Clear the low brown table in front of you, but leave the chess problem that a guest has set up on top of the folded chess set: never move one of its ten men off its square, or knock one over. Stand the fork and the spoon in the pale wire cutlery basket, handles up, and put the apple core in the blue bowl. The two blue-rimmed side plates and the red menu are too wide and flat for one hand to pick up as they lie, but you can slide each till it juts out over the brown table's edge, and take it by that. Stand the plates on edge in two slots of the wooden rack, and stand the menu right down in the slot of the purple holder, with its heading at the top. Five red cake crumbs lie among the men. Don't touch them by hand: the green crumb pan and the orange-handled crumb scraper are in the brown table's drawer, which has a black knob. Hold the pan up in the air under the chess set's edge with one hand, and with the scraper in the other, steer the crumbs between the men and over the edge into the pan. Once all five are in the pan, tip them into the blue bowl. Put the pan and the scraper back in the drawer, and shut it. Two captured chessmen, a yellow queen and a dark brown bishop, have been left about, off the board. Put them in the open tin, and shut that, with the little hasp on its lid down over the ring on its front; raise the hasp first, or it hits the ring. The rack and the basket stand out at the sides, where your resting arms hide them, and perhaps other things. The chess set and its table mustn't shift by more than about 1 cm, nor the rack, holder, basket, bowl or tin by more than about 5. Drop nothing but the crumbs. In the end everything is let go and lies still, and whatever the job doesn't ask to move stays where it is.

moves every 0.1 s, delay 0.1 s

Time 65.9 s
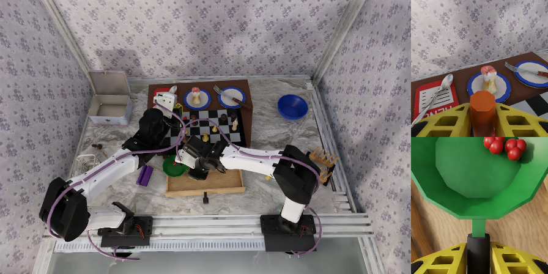C560 R484721343462592509528502596016 L470673387529521593595500470015

L491506484498494501490
L491507484498495501490
L491507484498496501490
L491508484498497501490
L492508484497497501490
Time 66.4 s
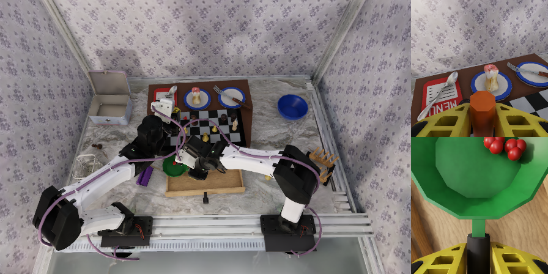C560 R484721343462592509528502596016 L469672381525520595597500474015

L492508483497498501490
L492508483497498501490
L492510483497498501490
L493510483497498501490
L493511484496499501490
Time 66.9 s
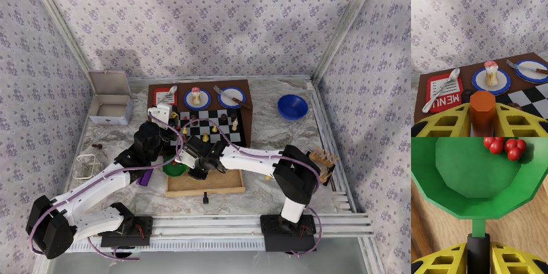C560 R484721343462592510528502596016 L467671376525519595597500475015

L493511484496499501490
L492510484497499502490
L493511483497499502490
L493512483497499502490
L492511484496499502490
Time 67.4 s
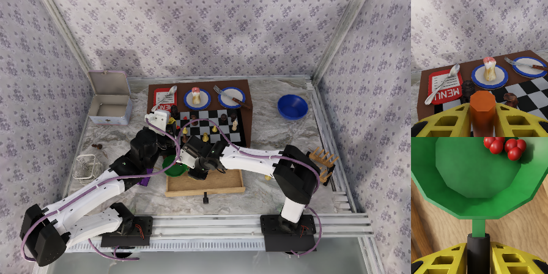C560 R484721343462592510528502596016 L466671370525519595597499474015

L492512484496498502490
L492512484496498502490
L492513484496498502490
L491513485496498503490
L491513485497498503490
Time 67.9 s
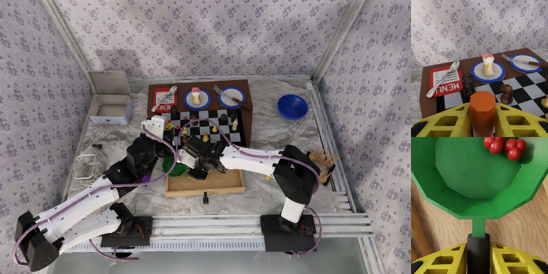C560 R484721343462592510528502596016 L465671364526519595597498474015

L492513485497498503490
L492514485496498503490
L493513487496498503490
L494513488497498503490
L495513492497498503490
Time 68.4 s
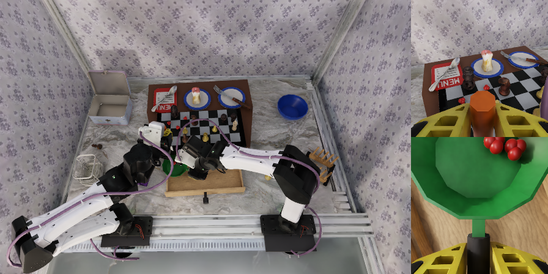C560 R484721343462592510528502596016 L464671358526519595596498473015

L495513496497498503490
L495512499497498503490
L496512499497498503490
L496511499497499502490
L496511499497499502490
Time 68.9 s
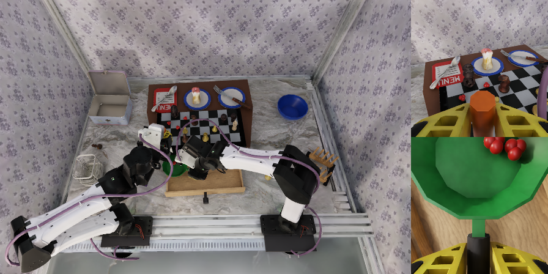C560 R484721343462592510528502596016 L463671357526520595597499474015

L497510499498499502490
L498506499
L499502500
L499500500
hold
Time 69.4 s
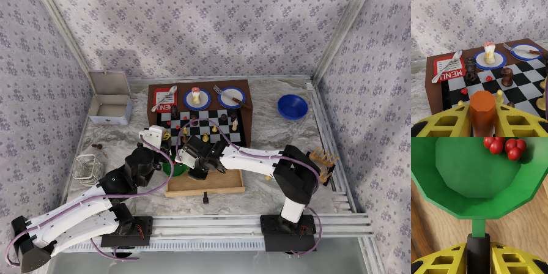C560 R484721343462592510528502596016 L462674357525522594597500475015

hold
hold
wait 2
L499481502
L499462504499500501490
L501445512
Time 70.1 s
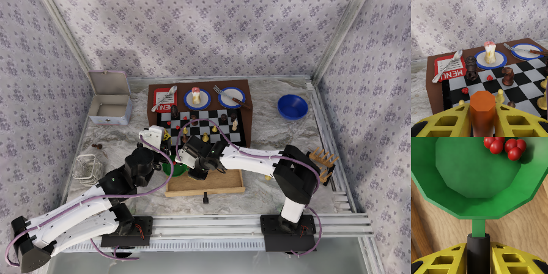C560 R484721343462592510528502596016 L462673356524523594597501475015

L505436520501501498490
L510453533
L515469541499504502490
L520481549499505503490
L524483551501506501490
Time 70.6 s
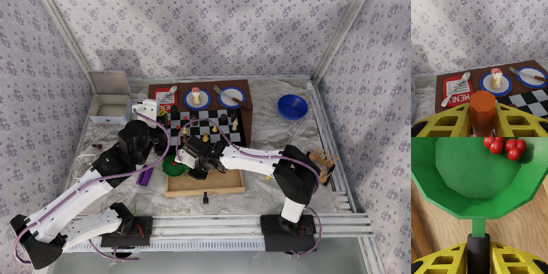C560 R484721343462592510528502596016 L462655368519522596598499481015

L525484547503507499490
L524477543506506497490
L520475534508506496490
L517476528509505495490
L513485519509505495490
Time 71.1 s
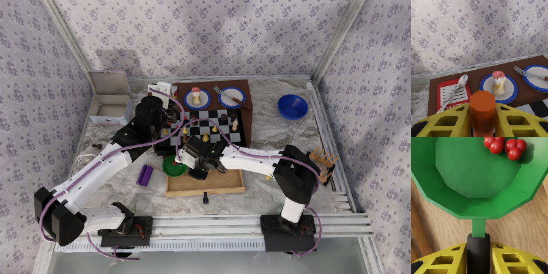C560 R484721343462592510528502596016 L467659385519529594598502480015

L511492514508504496490
L509502510508504496490
L508515508506504498490
L507522507504504499490
L507518507505503498490
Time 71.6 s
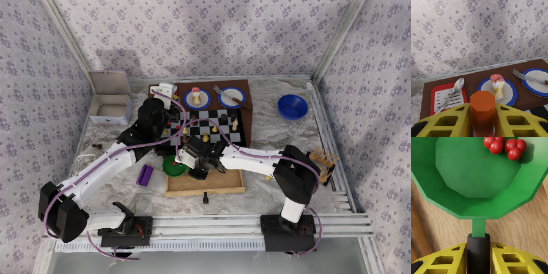C560 R484721343462592510528502596016 L468664387520526594598500479015

L508514508506503497490
L508513508506503497490
L507511507505503498490
L507508506505503498490
L506506506504503499490
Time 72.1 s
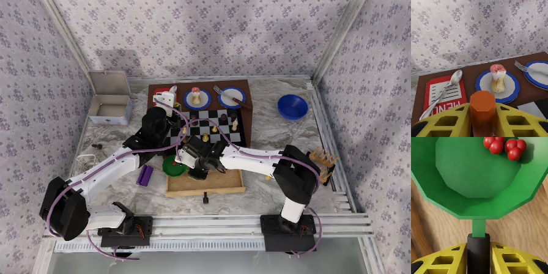C560 R484721343462592510528502596016 L469673388521524595598500479015

L506506505502503500490
L506507505501503501490
L505507504500503501490
L505506504500503502490
L505506504499503502490
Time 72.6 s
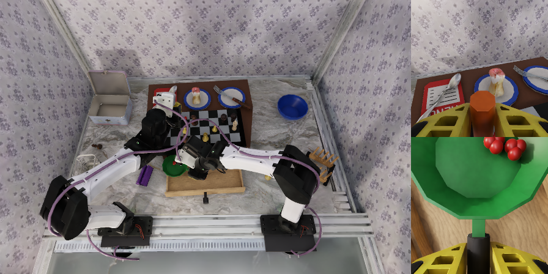C560 R484721343462592510528502596016 L469673389521521595598498479015

L504506503499503502490
L503502501
L502497500
L501497500
L500497500
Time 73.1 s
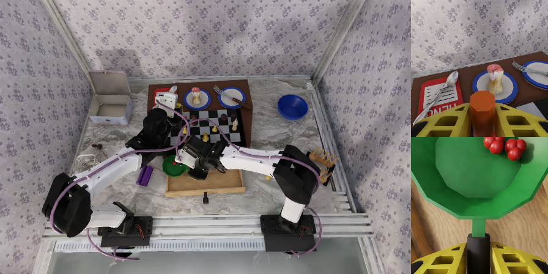C560 R484721343462592510528502596016 L470675389523523594597500476015

L500497500
L500497500
L500497500
L500497500
L500497500
L500497500
L500497500
L500497500
L500497500
L500497500
L500497500
L500498500
L500498500
L500498500
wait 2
L500498496
L500497492
L497497488
L495497485
